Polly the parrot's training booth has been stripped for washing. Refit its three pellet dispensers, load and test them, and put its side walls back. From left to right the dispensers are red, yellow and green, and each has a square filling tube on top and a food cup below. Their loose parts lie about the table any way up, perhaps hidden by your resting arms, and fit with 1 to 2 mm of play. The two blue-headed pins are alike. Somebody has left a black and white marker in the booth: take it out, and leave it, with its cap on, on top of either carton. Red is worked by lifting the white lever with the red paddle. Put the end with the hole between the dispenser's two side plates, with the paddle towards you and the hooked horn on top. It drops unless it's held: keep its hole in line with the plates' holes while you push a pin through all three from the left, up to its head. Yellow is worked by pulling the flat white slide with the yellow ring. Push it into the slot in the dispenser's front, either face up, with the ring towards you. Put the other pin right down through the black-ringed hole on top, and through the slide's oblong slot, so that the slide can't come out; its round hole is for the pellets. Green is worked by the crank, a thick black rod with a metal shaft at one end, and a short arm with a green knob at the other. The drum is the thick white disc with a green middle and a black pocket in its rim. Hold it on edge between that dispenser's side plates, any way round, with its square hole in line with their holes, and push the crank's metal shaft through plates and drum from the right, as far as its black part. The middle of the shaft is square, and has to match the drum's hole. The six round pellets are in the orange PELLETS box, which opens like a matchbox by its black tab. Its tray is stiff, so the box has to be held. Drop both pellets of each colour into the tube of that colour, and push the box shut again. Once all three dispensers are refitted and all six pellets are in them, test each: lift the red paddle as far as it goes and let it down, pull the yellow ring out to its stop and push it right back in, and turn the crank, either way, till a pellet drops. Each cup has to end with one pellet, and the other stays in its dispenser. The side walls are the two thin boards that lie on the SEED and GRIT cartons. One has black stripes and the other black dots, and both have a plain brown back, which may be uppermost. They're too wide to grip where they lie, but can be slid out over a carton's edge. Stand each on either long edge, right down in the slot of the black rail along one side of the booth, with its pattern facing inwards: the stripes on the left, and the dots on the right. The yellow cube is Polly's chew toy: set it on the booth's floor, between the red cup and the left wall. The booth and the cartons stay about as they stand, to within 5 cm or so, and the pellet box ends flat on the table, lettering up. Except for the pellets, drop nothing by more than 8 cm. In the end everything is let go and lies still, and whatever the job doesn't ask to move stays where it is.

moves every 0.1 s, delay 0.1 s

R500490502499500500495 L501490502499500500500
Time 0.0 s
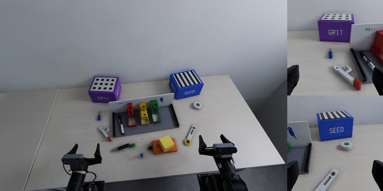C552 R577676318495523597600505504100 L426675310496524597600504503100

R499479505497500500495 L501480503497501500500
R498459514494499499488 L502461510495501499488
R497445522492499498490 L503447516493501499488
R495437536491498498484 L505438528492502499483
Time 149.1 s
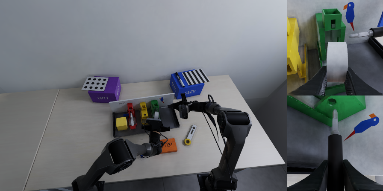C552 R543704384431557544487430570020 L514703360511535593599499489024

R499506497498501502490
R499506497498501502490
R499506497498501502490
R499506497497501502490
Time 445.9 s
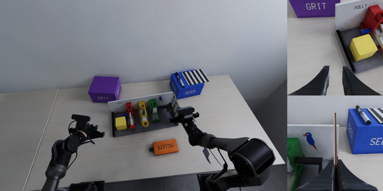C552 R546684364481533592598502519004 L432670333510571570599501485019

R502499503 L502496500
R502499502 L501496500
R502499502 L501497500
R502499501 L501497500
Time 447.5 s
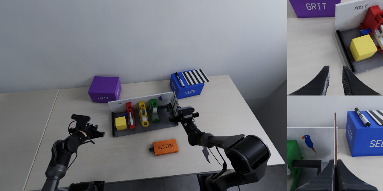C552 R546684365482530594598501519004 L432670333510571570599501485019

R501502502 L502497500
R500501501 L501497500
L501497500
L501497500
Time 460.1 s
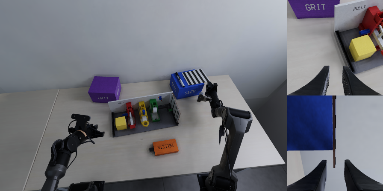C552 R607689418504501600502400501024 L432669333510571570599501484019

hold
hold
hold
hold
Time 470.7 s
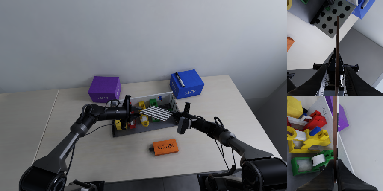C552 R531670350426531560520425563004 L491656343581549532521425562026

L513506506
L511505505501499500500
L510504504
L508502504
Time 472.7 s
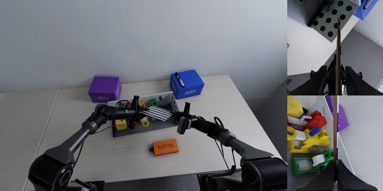C552 R531670350426531560520425563004 L499661346580549533521424562026

hold
hold
L500499500501500500474
L500499500501500500474
L500499500501500500488
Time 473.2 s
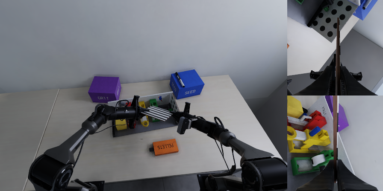C552 R531670350426531559520425563004 L499661346580549533521424562004

hold
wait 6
R500500501499500500517
R500500501499500500517
R500500501500500500512
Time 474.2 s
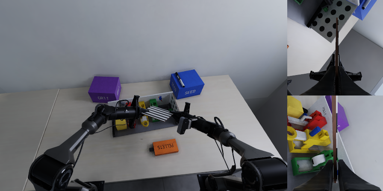C552 R531670350426531559521426564019 L499661347580549534521423560004

hold
hold
hold
R507498495
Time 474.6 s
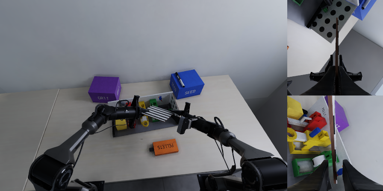C552 R531670350425530559521427564019 L499661347580549534522423560004

R513495489
R512496489
R511497486
R511497486
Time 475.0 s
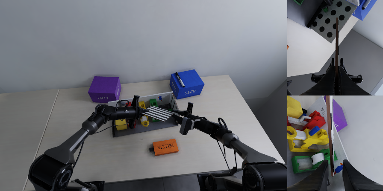C552 R534668348426530560521426564019 L499661346580549534521424561004

R512497486
R510498487
R509499489
R505500491
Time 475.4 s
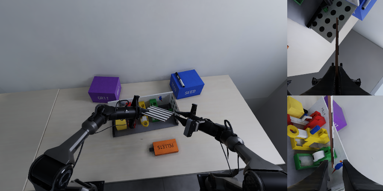C552 R538667345425530560521426563019 L499661346580549534521424561004

R505500492
R506500492
R507499491
R507500491
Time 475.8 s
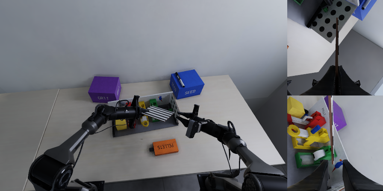C552 R540666344425530560521426563019 L499661346580549534521424561004

R504501493
R502502495
R501502496
R501502496
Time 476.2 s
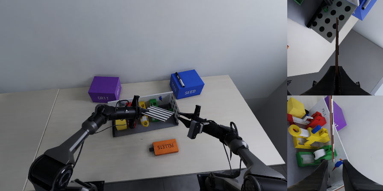C552 R541666343425529559521426563019 L499661346580549534521424561004

R501502496
R501502497
R501502497
R501502497
R501502497
R501502497
R501502497
R501502498
R501501499
hold
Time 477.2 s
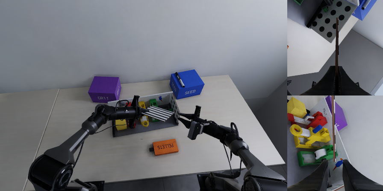C552 R541666342425530559520426564019 L499661346580549534521424561004

hold
hold
L499489497504500500497
L497478494509499499497
L494459488517498498497
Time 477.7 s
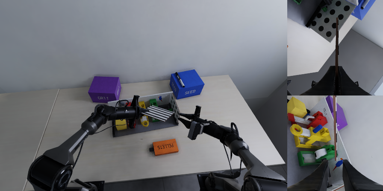C552 R541666342425530559520426564019 L498658346581547536520422559004

L491446482524498498497
L487435475530497497497
L483430471532497496497
L477430467533495495497
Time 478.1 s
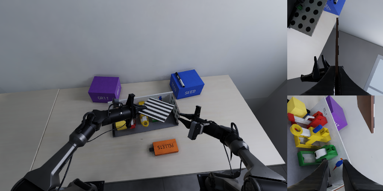C552 R541666342425530559520426564019 L495636338580531550515407534004

L474431464532495494497
L464446466532490497497
L457460469532486500497
L458503491524481509497
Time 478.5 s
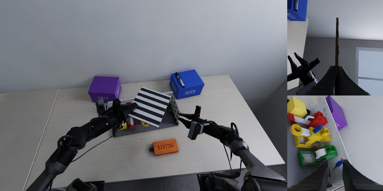C552 R541666342425530559520426564019 L484615325576506564509400499004

L462538512517478516497
L462564523511477523497
L460571524510476527497
L456571518509477530497
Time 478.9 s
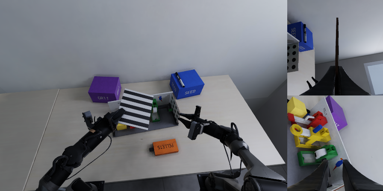C552 R541666342425530559520426564019 L470632328556511582531405491004

L452566512510479531497
L448562507510481535497
L447560503508482536497
L452551505507484540497
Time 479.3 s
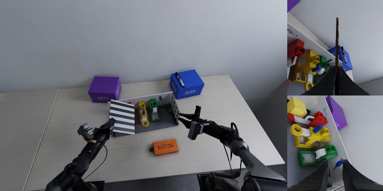C552 R541666342425530559520426564019 L454654329530521593564423497004

L456544508505484541497
L470531519503486542497
L482525529500487543497
L497520536498490541497
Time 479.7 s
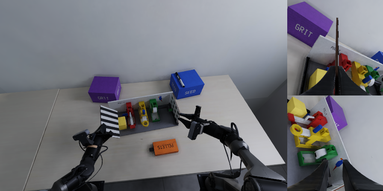C552 R541666342425530559520426564019 L442667333503529596590458510004

L508515540498492539497
L511513534500495530497
L510514527500497524497
L507514518501499514497
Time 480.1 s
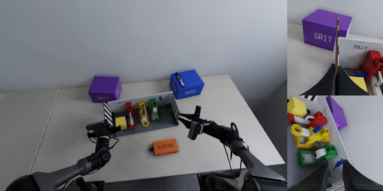C552 R541666342425530559520426564019 L444675344483533593598494520004

L506513514502501508497
L505512511503502504497
L504512510503501502497
L502508507503501501497
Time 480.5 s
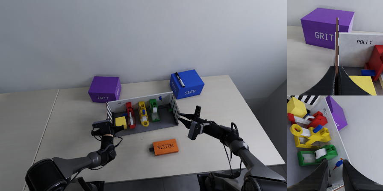C552 R541666342425530559520426564019 L445680347482533593598500519004

L501503504
L500500502
L500499502502501503497
L500499502501501503497
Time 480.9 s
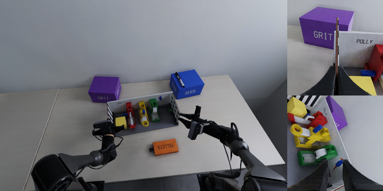C552 R541666342425530559520426564019 L445681348482532593598499519004

hold
hold
L501500502
L501500502
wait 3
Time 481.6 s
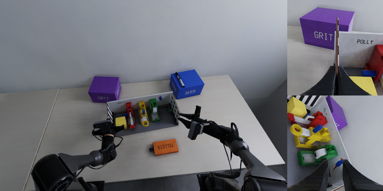C552 R541666342425530559520426564019 L445681348482532593598499519004

hold
hold
hold
hold
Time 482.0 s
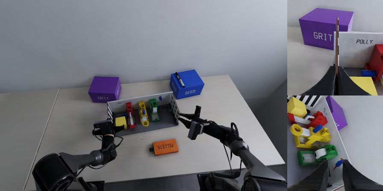C552 R541666342425530559520426564019 L445681348482531593598501519004

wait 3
L500501499
L500502499501500500497
L501503498
L501504498
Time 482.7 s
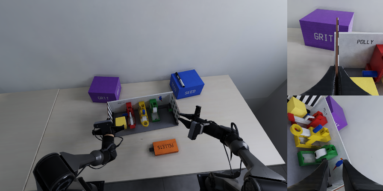C552 R541666342425530559520426564019 L445681348481530593598502519004

L501504498502500499497
L502504497
L503504498
L503506498
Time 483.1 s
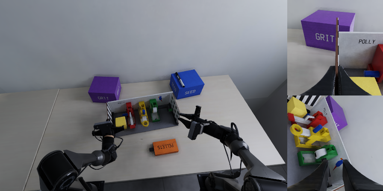C552 R541666342425530559520426564019 L445682348481528594598502520004

L503508497
L503509495498501499497
L503510493495501498497
L503511491493501498497
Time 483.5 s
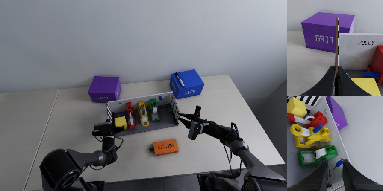C552 R541666342425530559520426564019 L445682348481526595598502520004

L502512494491501498497
L502513497489501498497
L501514500488501498497
L501515502488500497497
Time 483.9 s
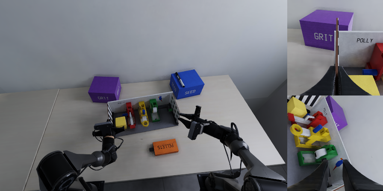C552 R541666342425530559520426564019 L445682348482530594598502518004

L501515502488500497497
L501516502488500497497
L501517502488500497497
L500516502489500498497
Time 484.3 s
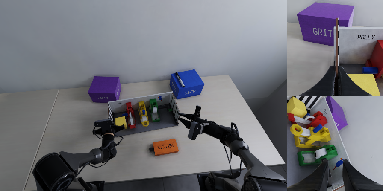C552 R541666342425530559520426564019 L445684350483539591598501518004

L500512503491500498497
L500511503492500499497
L500510503493500499497
L500510504494500499497
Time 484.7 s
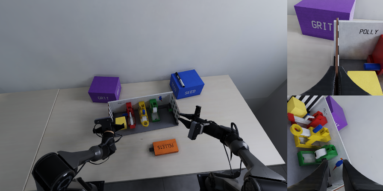C552 R541666342425530559520426564019 L445686351483544588598501518004

L501508502496500499497
L501506501497500499497
L500504500
L500503500
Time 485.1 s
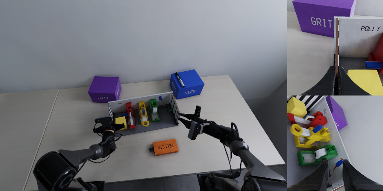C552 R541666342425530559520426564019 L445688352483546587598501518004

L500503500
L501503499
L500503499
L501503499
L501503499
L501503500
L501503499
L501503499
L501503499
L500502500
L500501500
L500501500498500499522
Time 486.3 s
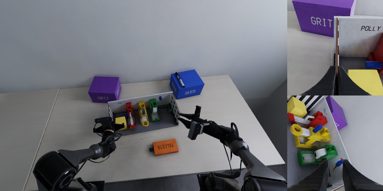C552 R541666342425530559520426564019 L445688352483546587598501518004

L500501500498500499522
L501501500499500499515
L502500500
L502499500
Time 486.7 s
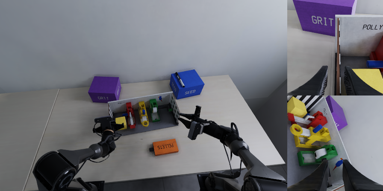C552 R541666342425530559520426564019 L444688352483547586598502518024

L502499500
L502500500
L504495491
L505491483
L503492485
L502492484
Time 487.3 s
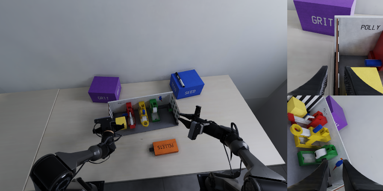C552 R541666342425530559520426564019 L445686349483548586598502519024

L503492484
L503491484
L502493486
L502494488
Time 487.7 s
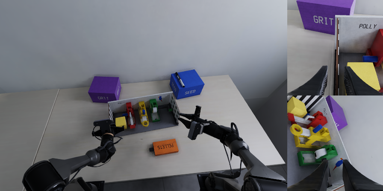C552 R541666342425530559520426564019 L445684345483547586598501519024

L502496491
L502496492
L502496491
L502496490
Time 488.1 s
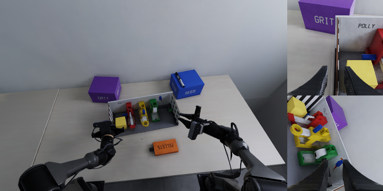C552 R541666342425530559520426564019 L446683343483547586598502519024

L501496490
L501497493
L501498496
L501499497
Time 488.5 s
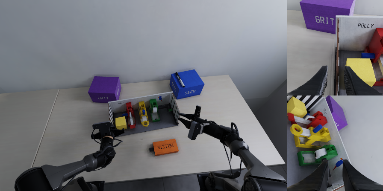C552 R541666342425530559520426564019 L446682341482547586598502519024

L502499498
L502499498
L502499498
L502499498
L502499498
L501500498
hold
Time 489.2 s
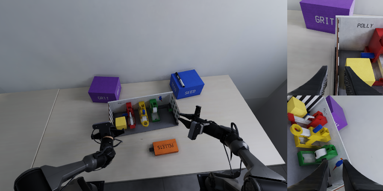C552 R541666342425530559520426564019 L446681341483547586598501519024

hold
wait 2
R504497505501504499500 L506496505500504496505
R508494511502508500500 L511491510501507493505
R519487522504516501508 L520478517502515488514
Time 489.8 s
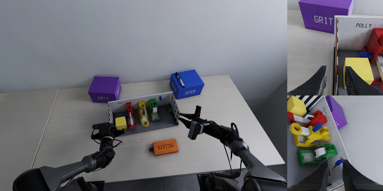C552 R542666343428531562521425562019 L447681341486548587599499516028

R528480531505522503508 L527465523504521483513
R541475536506530504511 L523461518503524486521
R551472538505535505508 L516463510501525491516
R557475531502538508512 L500474498496521499517
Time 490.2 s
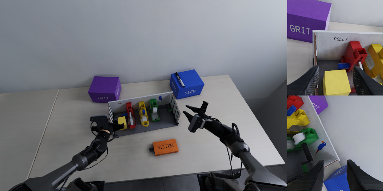C552 R554660353449526582541424550034 L453670347514544589598483493055

R560479523499539510509 L488482490493517505510
R557489512494537513513 L470493480488512512514
R553496503490535516509 L458500473485508516510
R541505494486530518513 L457505472484503516511
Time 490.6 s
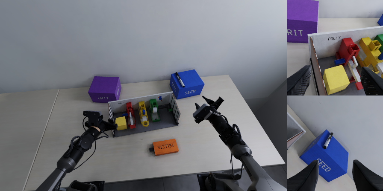C552 R574657359486528595567432530050 L445667342522555580597489481073

R530511488485525519509 L460507473485499514506
R515516483483519521510 L471505481489497509500
R505519480482516523506 L479502488493497506500
R492520476481511525511 L486499493496498504500
